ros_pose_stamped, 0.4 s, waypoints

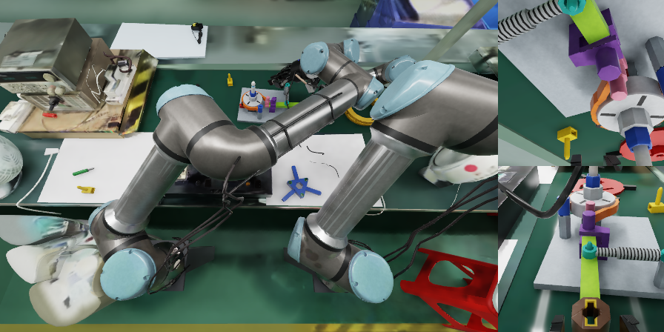R 675 -310 87, -2 84 -55, 100 2 0, 45. L 705 -94 165, 36 66 -66, -86 51 3, 20. Camera 76 1 753, 38 0 -93, 1 -100 0
right_pose: {position: {x: 0.6752, y: -0.3103, z: 0.0867}, orientation: {x: -0.614, y: -0.629, z: -0.334, w: 0.339}}
right_gripper: {position: 0.0451}
left_pose: {position: {x: 0.7049, y: -0.0938, z: 0.1655}, orientation: {x: -0.448, y: 0.794, z: 0.215, w: 0.350}}
left_gripper: {position: 0.0200}

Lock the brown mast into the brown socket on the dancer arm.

right_pose: {position: {x: 0.6751, y: -0.3102, z: 0.0863}, orientation: {x: -0.614, y: -0.629, z: -0.334, w: 0.339}}
right_gripper: {position: 0.0454}
left_pose: {position: {x: 0.6474, y: 0.0238, z: 0.2160}, orientation: {x: -0.466, y: 0.792, z: 0.228, w: 0.320}}
left_gripper: {position: 0.0201}
